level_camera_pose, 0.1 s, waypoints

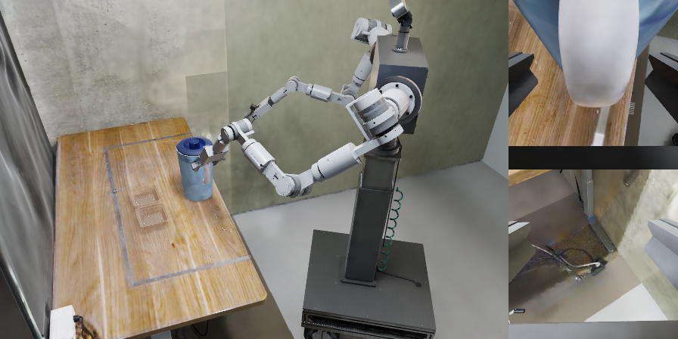R -60 1175 2173, -72 68 13, 18 0 98, 74. L -214 1074 1594, -34 77 54, 85 0 53, 74. Base. Camera 1288, 0 56 83, 100 0 0
R485794793428568513518500598074 L447769649466577554585500553074 B500500500

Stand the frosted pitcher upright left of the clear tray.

L446770649465576555585500553074
